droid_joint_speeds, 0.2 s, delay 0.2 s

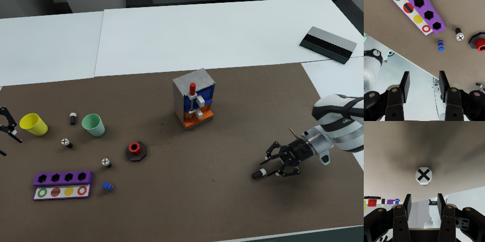R joints 4 6 -25 -141 45 97 24, 348 -346 54, -27 81 -53, -95 -31 0, 44. L joints -25 -6 34 -105 -14 76 -37, 423 450 292, -33 -37 -87, 76 -65 -2, 44. Camera 145 -5 810, 51 -5 -86, -10 -99 0

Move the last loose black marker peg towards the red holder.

[0.00, 0.00, 0.00, 0.00, 0.00, 0.00, 0.00, 0.50, 0.01, 0.01, -0.01, 0.01, 0.00, 0.00, 0.00, 0.51]
